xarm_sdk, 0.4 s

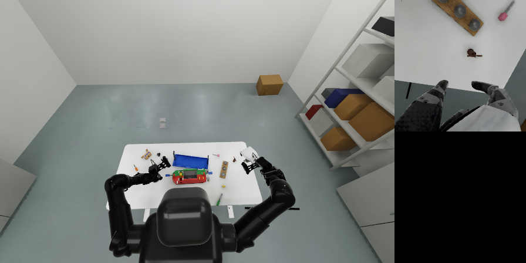R 473 -407 188, 20 7 -98, 92 32 21, 32, tips 0 122 194, 0 173 211, -15 121 160, -37 126 155, -59 132 151. L 509 184 54, 30 -42 -86, 85 52 4, 33, tips 5 103 200, 7 169 213, 18 115 159, 40 119 155, 62 123 151. Camera -51 -45 1141, 63 -3 -77, -3 -100 2
right.set_servo_cartesian([473.2, -406.7, 188.0, 167.6, 0.3, 109.3])
right.set_gripper_position(281)
right.move_thumb(-0.5, 122.4, 193.7)
right.move_index(0.4, 173.2, 211.0)
right.move_middle(-15.5, 120.6, 159.5)
right.move_ring(-37.0, 126.3, 154.5)
right.move_little(-58.5, 132.4, 150.6)
left.set_servo_cartesian([509.4, 183.9, 54.4, 177.1, 30.9, 119.7])
left.set_gripper_position(277)
left.move_thumb(5.4, 102.5, 200.0)
left.move_index(6.9, 169.4, 212.8)
left.move_middle(18.3, 114.7, 159.2)
left.move_ring(40.5, 119.3, 155.1)
left.move_little(62.3, 123.2, 151.1)

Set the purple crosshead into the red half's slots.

right.set_servo_cartesian([473.3, -406.6, 188.1, 167.7, 0.2, 109.3])
right.set_gripper_position(326)
right.move_thumb(-0.5, 122.6, 193.7)
right.move_index(0.3, 172.9, 211.0)
left.set_servo_cartesian([539.2, 196.9, 49.4, 180.4, 29.8, 137.5])
left.set_gripper_position(322)
left.move_thumb(5.5, 103.3, 200.0)
left.move_index(6.9, 168.5, 212.8)
